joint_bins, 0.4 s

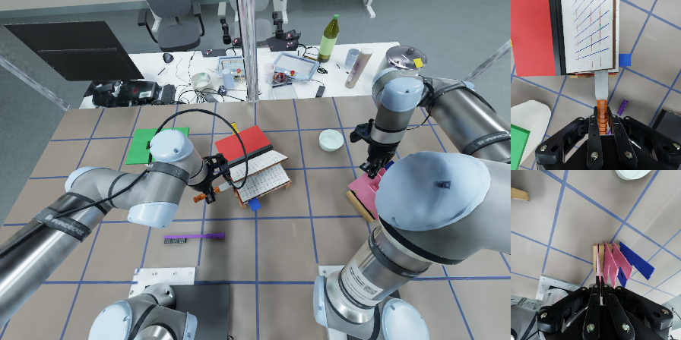R joints 74 -61 78 87 106 138, 420 -430 212, -32 -19 -93, 48 -88 2, 3. L joints -103 -84 -117 -69 89 53, 378 149 206, 0 0 -100, -91 -41 0, 21. Camera 181 -34 810, 42 3 -91, -2 -100 -5

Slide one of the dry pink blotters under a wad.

160 106 127 117 135 119 0 128 128 128 128 128 128 0
